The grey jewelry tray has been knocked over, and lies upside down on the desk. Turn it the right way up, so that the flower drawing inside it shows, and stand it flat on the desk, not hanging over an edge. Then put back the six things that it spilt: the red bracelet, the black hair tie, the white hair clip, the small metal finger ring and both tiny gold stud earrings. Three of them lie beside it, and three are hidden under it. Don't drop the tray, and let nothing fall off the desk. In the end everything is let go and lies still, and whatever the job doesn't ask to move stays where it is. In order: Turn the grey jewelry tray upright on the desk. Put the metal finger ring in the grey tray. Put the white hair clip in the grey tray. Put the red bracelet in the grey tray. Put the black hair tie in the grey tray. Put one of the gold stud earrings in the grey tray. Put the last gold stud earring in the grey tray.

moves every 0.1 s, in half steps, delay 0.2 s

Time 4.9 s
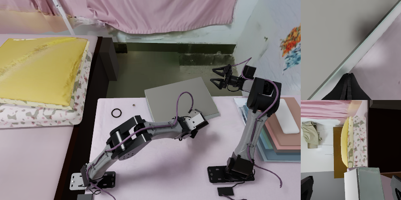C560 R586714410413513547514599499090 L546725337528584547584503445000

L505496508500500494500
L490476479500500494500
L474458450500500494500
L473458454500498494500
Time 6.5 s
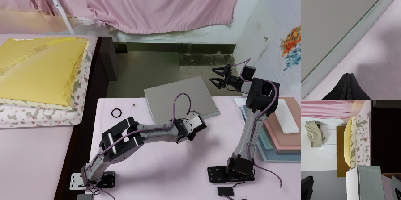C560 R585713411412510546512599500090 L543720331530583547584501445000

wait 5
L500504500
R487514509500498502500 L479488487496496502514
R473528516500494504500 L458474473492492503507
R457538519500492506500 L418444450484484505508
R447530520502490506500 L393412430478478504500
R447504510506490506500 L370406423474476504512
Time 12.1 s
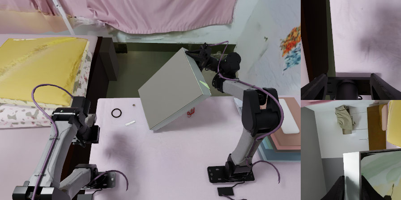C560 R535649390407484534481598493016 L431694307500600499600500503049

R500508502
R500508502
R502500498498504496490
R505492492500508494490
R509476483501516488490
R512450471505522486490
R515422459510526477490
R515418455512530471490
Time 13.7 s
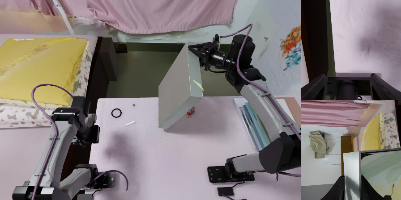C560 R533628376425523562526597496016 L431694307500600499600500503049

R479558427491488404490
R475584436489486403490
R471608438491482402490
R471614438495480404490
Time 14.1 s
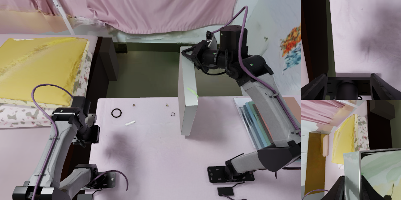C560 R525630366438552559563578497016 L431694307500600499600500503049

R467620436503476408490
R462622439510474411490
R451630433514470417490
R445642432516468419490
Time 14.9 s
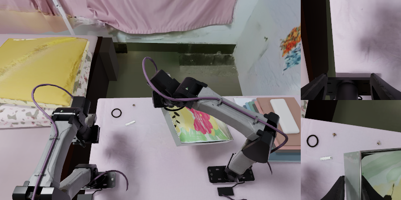C560 R501673339479585548596508528016 L431694307500600499600500503049

R427568377524442468490
R430566369524440472490
R442564362524440474490
R450564357524440476490
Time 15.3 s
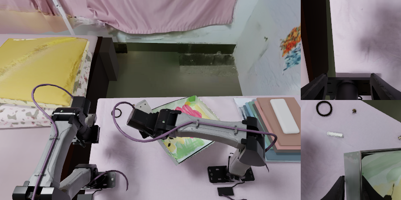C560 R487685317476584549582490556016 L431694307500600499600500503049

R463560352526440478490
R469558348527438480490
R485556347527438482490
R491554348529438484490
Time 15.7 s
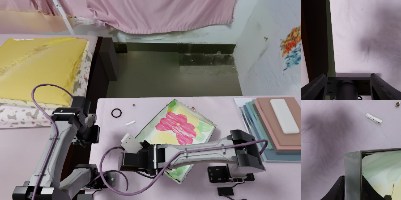C560 R479696289467581547558478578016 L431694307500600499600500503049

R504552357529442486490
R510552365529446488490
R520552382527450490490
R523550396526454492490
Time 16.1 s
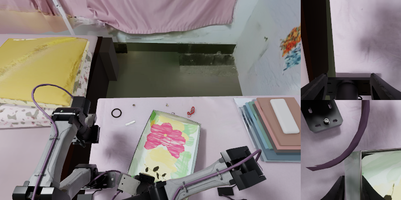C560 R478706262455579542530468590016 L431694307500600499600500503049

R526550414524460494490
R523550424524464496490
R520554446522474496490
R516558465522480496490
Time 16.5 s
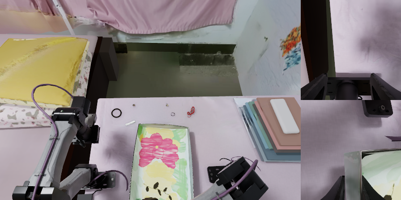C560 R481714243447577536508462592016 L431694307500600499600500503049

R511556489518488497490
R508552503518492497490
R507540510514494497490
R504534506510494497490
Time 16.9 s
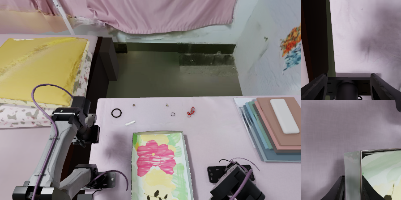C560 R483723238444575537502457590016 L431694307500600499600500503049

R506524504508494495490
R508516503508496493490
R510514501505496492490
R510512501505494492490
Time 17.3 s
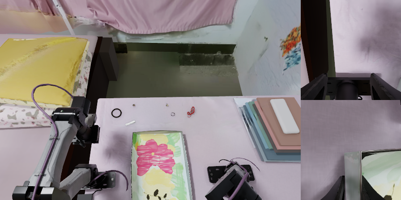C560 R482726238443573538503455589016 L431694307500600499600500503049

R510512501505494492490
R512512501505494492490
R512512503505496492490
R512510503505496492490
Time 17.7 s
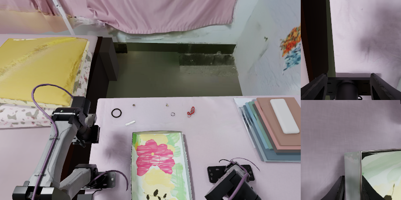C560 R482726238443572538503455589016 L431694307500600499600500503049

R512510503505496492490
R510510501503496492490
R510510501504498494490
R510510501502498494490
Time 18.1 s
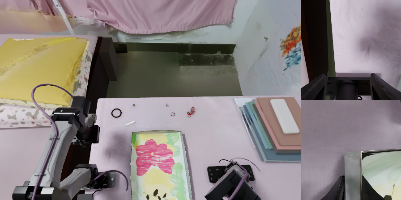C560 R482726238443572538502454589016 L431694307500600499600500503049

R508510501502498494490
R508510501502498494490
R508510501502498494490
R508508501
R508510501
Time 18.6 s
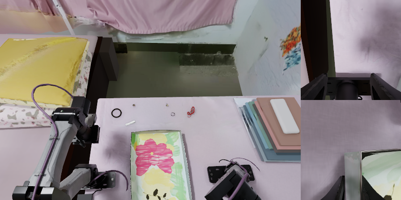C560 R482726238442572538501454589016 L431694307500600499600500503049

R508508501
R508508501
R508508501
R508506501
R508506501
R508506501
R508506501
R506506502
R506506502
R506506502
R506506502
R507504508500500496518 L515508511500514500500
R507500514500500496518 L530516524500526500500
R509496509500500498516 L556530548500550500494
R510500495494500498500 L571540569502566500494
R521486484492502499500 L582546582504578498493
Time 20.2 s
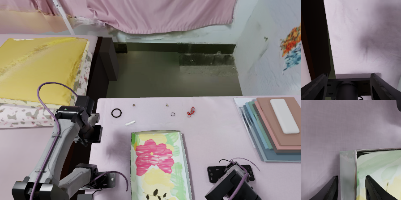C560 R483725240443571541500450587032 L435696309499600497600500492048

R532472472492502499500 L585544592508582497500
R547444459490502501500 L587542594510584495494
R553418450486506505500 L589542594512588495495
R550392474477522512500 L589544592510588495494
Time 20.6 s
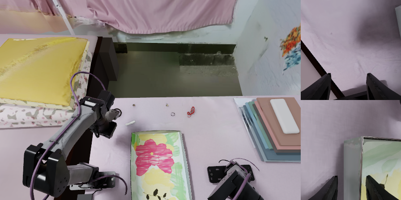C560 R489725237447573542494447584032 L449704320498600495588499452039

R538368497468542522500 L589546590508590495500
R518370557458562533500 L578540581508582495500
R505386604453574539500 L569536569506574496500
R503418650451584540500 L550526551506558498500
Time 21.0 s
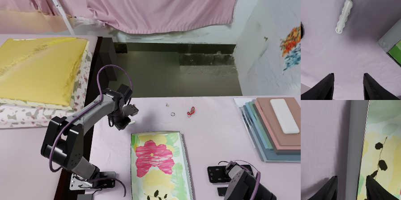C560 R506718237460580544493449586033 L463712333498600497560499420034

R504442674454588535500 L539520539504546498500
R498450671455586537500 L520512521502530500500
R490454663457582541500 L509508509500518500500
R486454661459580543500 L502506502500510500500
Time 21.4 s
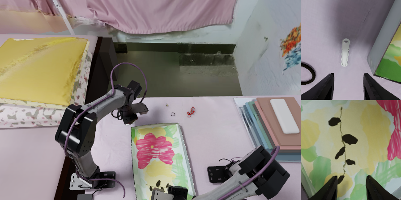C560 R516714266482588544531462587033 L470715340499600499539500408034

R482456668465576543500 L502506500500508500500
R480458674469572540505 L502506500
R481460682475568538505 L500506500
R481460688478566536500 L500506498
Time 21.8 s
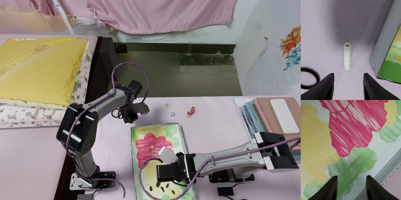C560 R525714292499596529569479570035 L470715340500600500535500406034

R476456698484564533500 L500506498
R473462710490564529500 L500504498
R480468720494564525500 L498504496
R477482706499558520500
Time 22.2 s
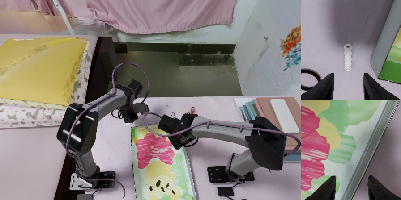C560 R531714318507600506591491539037 L470715341500600500534500406034

R478492690503554516500
R477492652509542513500
R475488626515534513500
R479476596523524512500
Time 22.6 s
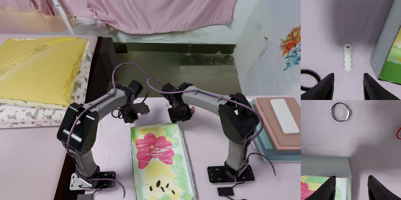C560 R531719342507599489599495514037 L470715341500600500534500406034

R482468582529518512500
R483464573533514512500
R481464576533512512500
R482464578535512512500
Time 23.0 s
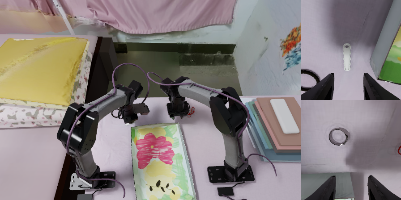C560 R530720344507598484599495509037 L470716340499600499534500406034

R480464580537512513500
R483470571533510512500
R484474559529508510500
R483476547525504510500
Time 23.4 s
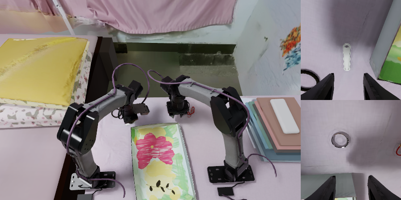C560 R530719347505599488600496505037 L470716340499600499534500406034

R484478535521500509500
R487486521513500507500
R493496511506500504500
R496504502
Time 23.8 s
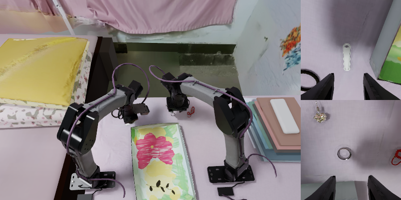C560 R528716353501600498600499503037 L470716340499600499534500406034

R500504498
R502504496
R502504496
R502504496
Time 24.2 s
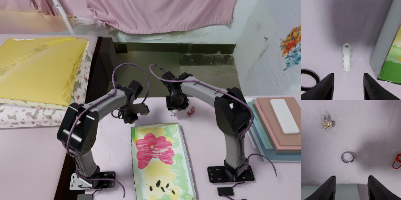C560 R528716354500600500600500503037 L470716340499600499534500406034

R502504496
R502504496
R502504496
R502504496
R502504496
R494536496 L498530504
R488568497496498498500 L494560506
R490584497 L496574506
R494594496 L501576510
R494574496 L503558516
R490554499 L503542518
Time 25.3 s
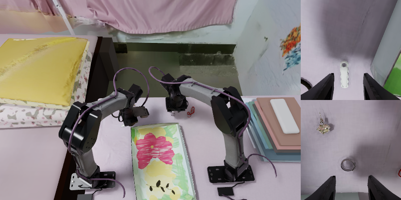C560 R528724354501600498600499503037 L469724339498600498534498406034

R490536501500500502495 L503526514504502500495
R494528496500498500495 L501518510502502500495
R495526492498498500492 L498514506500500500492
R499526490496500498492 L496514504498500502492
